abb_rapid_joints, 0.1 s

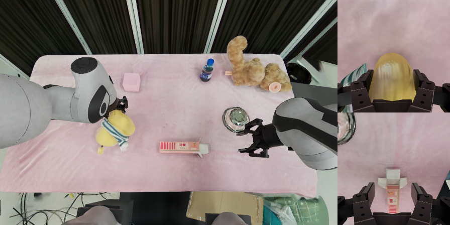R joints 11 -17 -33 -161 26 133 3, 320 -282 150, -2 50 -87, -100 -2 1, 52. L joints 14 6 -16 -148 3 152 -78, 433 228 92, -4 0 -100, 47 -88 -1, 54. Camera 154 -4 825, 37 1 -93, 4 -100 1
T_ROB_R: MoveAbsJ [11.0,-16.6,-33.3,-161.5,25.6,132.6,3.2], vmax, fine, tool0;
T_ROB_R: g_MoveTo 51.9;
T_ROB_L: MoveAbsJ [14.1,5.9,-16.4,-148.5,2.6,152.0,-77.9], vmax, fine, tool0;
T_ROB_L: g_MoveTo 54.0;

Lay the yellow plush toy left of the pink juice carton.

T_ROB_R: g_MoveTo 51.8;
T_ROB_L: MoveAbsJ [10.8,1.5,-19.2,-154.6,0.5,156.0,-82.9], vmax, fine, tool0;
T_ROB_L: g_MoveTo 14.3;
